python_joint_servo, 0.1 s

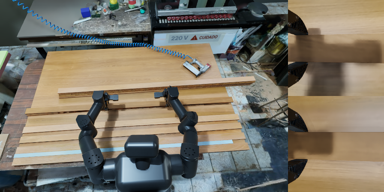R joints -59 -20 57 -44 32 17 72, 600 -248 42, 9 0 -100, 100 0 9, 56. L joints -66 27 -75 -43 -14 15 -65, 600 301 43, 10 0 -100, -100 0 -10, 56. Camera -108 -2 1424, 50 -3 -87, -6 -100 0
right.servo_j([-1.034, -0.343, 0.997, -0.761, 0.554, 0.302, 1.254])
right.gripper.move(0.056)
left.servo_j([-1.147, 0.478, -1.315, -0.754, -0.240, 0.259, -1.141])
left.gripper.move(0.056)

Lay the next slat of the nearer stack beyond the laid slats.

right.servo_j([-1.029, -0.349, 0.996, -0.776, 0.557, 0.310, 1.255])
right.gripper.move(0.049)
left.servo_j([-1.145, 0.488, -1.313, -0.773, -0.240, 0.265, -1.141])
left.gripper.move(0.049)
